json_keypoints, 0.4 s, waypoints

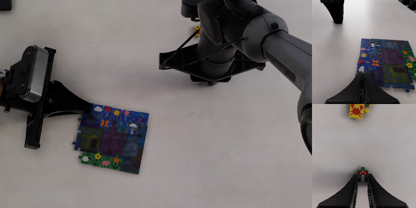R 334 -141 12, 0 0 -100, 0 -100 0, 13. L 278 62 11, -10 -89 -44, -99 10 2, 1. Camera 19 -10 831, 31 -6 -95, -1 -100 6
{"right": {"points": [334.1, -141.1, 132.3, 333.8, -124.5, 12.3, 333.8, -157.2, 12.2]}, "left": {"points": [290.0, 169.8, 63.4, 267.8, 63.5, 11.3, 289.0, 61.4, 10.9]}}

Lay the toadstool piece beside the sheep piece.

{"right": {"points": [329.5, -135.6, 153.2, 329.4, -121.3, 33.2, 329.2, -149.2, 33.1]}, "left": {"points": [289.9, 169.7, 63.6, 267.6, 63.5, 11.4, 288.6, 61.3, 11.0]}}
